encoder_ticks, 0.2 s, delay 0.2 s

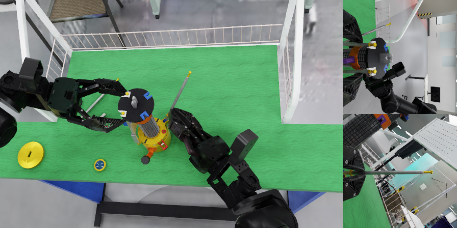R joints -11 -43 62 -91 -76 -28 14, 480 -45 113, 73 68 2, 56 -58 -59, 6. L joints -28 43 -38 -94 36 9 -65, 442 36 217, -5 -96 -26, -100 5 0, 57. Camera 160 -200 874, 38 19 -91, 10 -98 -16
1928,1564,2752,1008,1187,1728,2204,6,1734,2541,1615,976,2454,2150,1304,57

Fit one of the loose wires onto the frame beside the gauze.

1918,1561,2769,1019,1312,1694,2150,0,1734,2541,1615,976,2454,2150,1304,16
